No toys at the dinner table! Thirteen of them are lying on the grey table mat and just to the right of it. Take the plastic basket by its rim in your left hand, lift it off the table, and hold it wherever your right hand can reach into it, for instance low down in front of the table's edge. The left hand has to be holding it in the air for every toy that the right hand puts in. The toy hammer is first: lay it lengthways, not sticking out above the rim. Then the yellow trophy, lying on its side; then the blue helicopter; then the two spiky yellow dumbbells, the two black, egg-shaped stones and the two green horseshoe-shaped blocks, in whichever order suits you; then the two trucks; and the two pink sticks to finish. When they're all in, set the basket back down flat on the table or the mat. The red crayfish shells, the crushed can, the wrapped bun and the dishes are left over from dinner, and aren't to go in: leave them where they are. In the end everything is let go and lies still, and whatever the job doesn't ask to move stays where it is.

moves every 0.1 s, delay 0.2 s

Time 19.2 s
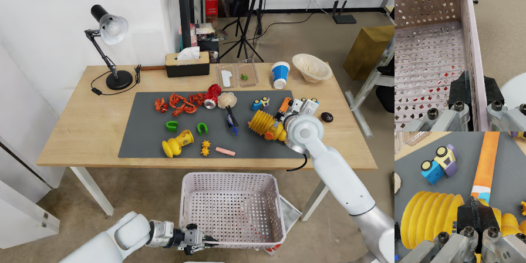C551 R574686414506564577590530468000e616675291 L508720302582557503497509401003e390646235

R508509520495505503515
R511514526493507504528
R514515528493507504520
R512519526493506505523
R510522523494505506515
R505528516494503505509
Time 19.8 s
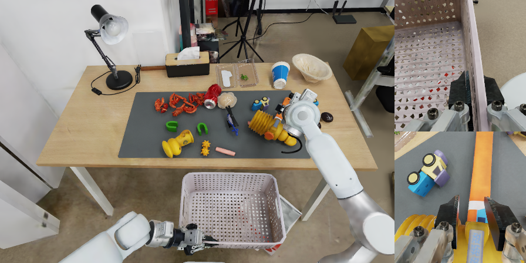C551 R578691425509571570585531458030e610675299 L508720302582557503497509401003e390646235

R502531510494501504500
R500530508495499503500
R501527508497499502500
R500519506
R500513504e500513507
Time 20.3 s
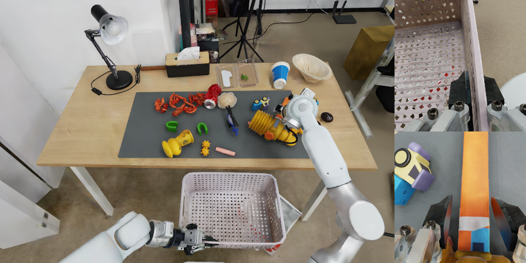C551 R580705432505578562582532452041e606682308 L508720302582557503497509401003e390646235

R501506502499500500460e500511506
R499503500499500501460
R499499500500500500470
R499500500500500500472
R499500500500500500473
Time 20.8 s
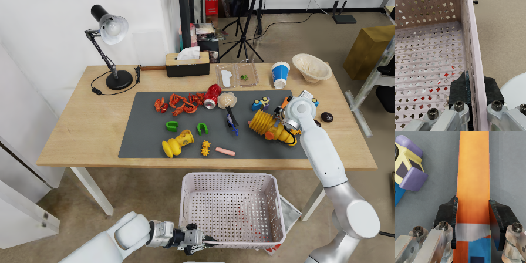C551 R580709433505579561582532452028e606686310 L508720302582557503497509401003e390646235

R499500500500500500473
R499489501502500499490
R499478501503501499490
R499469500503501499490
R500468500503501498490
R501481500
R501492501
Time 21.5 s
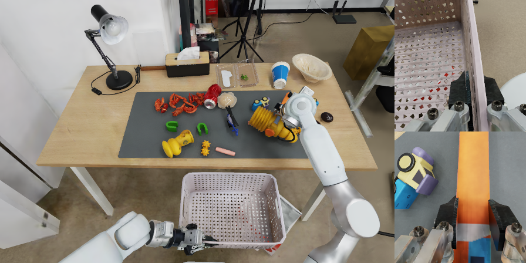C551 R579701433507577563582532452027e604683310 L508720302582557503497509401003e390646235

R503499500
R502499500
hold
R502499500
hold
R497497492504497498490
R492496485507494496490
R484494477509489494490
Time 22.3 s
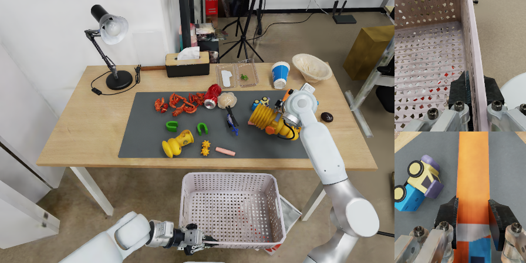C551 R579698433508577564582532452027e603681310 L508720302582557503497509401003e390646235

R478493472510485493490
R478492470510484494490
R478493469509484495490
R477492469507483496490
R478492469506483496490
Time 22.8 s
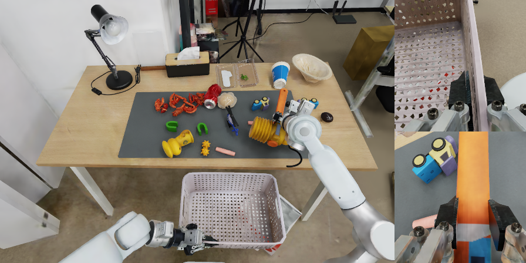C551 R573695421499564577593529477027e619687296 L508720302582557503497509401003e390646235

R480491470506483497490
R480492470505482497490e512477456
R481491471503483497490e502439437
R485493468502482495490e489424429
R488495465501481495490e474417426
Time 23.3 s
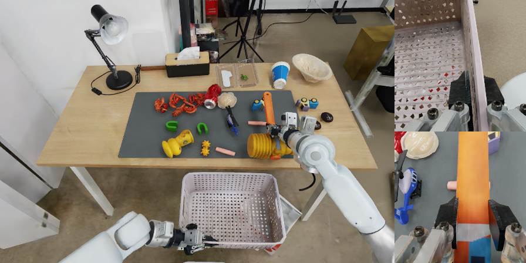C551 R562691408480556580596525507027e627689283 L508720302582557503497509401003e390646235

R490495461500480494490e466424431
R494495460500481495490e464439441
R495496462500483495490e470458456
R492500468500486495490
R485501472499486496490
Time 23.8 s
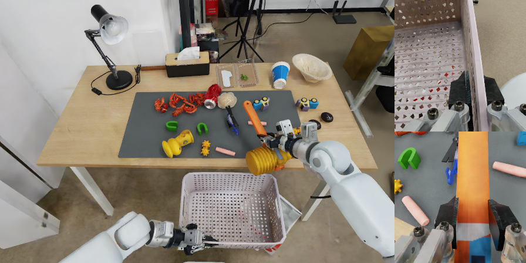C551 R551688393457556571590518540027e617657256 L508720302582557503497509401003e390646235

R481502472498485497490e486486489
R482502473499486496490
R483503473499487496490
R480505472498487496490e489490494
R478506472498487496490e483486493
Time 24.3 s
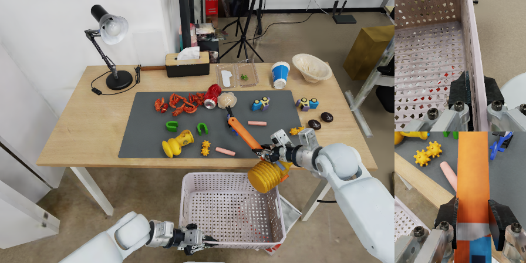C551 R544688377445561556577512563027e610650248 L508720302582557503497509401003e390646235

R480509472498488495490
R481509473497489495490
R479509473497489495490e482486496
R479512473497489495490e476483495
R483514474497490495490
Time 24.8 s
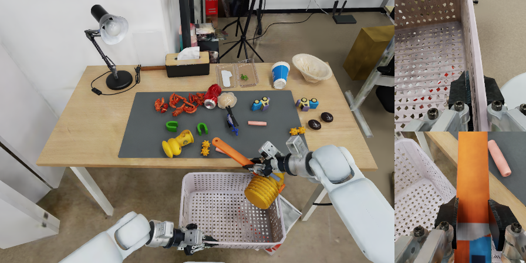C551 R533692362439568540562510578027e606646246 L508720302582557503497509401003e390646235

R483516475497489495490
R482517474497488495490e480488499
R482519474497488496490e475485499
R488524477496489496490
R490528478496489497490
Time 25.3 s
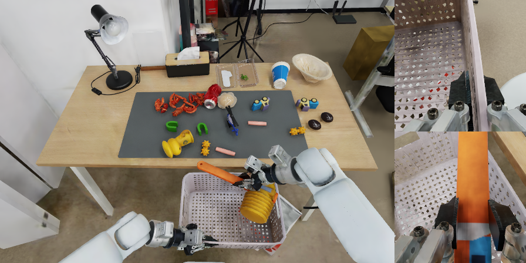C551 R523699349438575523545509589027e597640245 L508720302582557503497509401003e390646235

R490528479496489498490e490494510
R493530481495489499490e491495515
R499534486494490498490
R500535487493491499490
R500533488494491500490
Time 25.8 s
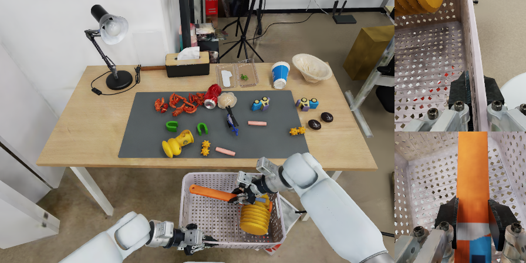C551 R518713337439579504525514596027e591637250 L508720302582557503497509401003e390646235

R500533489494491500490
R500530490495492500490e510509526
R499520493496495500490e510509518
R498515495497496500490
R498515496497496500490
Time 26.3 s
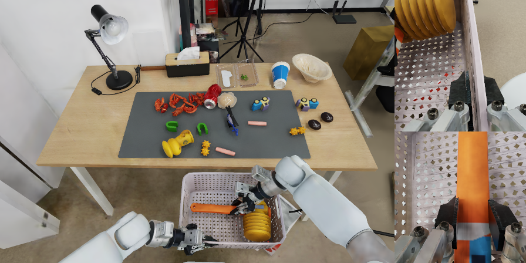C551 R519729333441580489511522597027e593639261 L508720302582557503497509401003e390646235

R499514497497497500490
R499512497498497500490
R499509498499497500490
R499508498498498500490
R499507498e504505508
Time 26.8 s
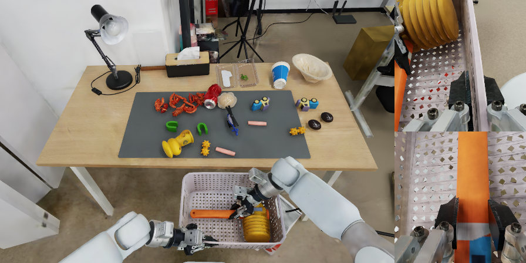C551 R519736331442579482505526596027e595641268 L508720302582557503497509401003e390646235

R499507498499498499490e505506508
R499507498499498500490
R499505499
R500502500499499500519
R500501500499499500519
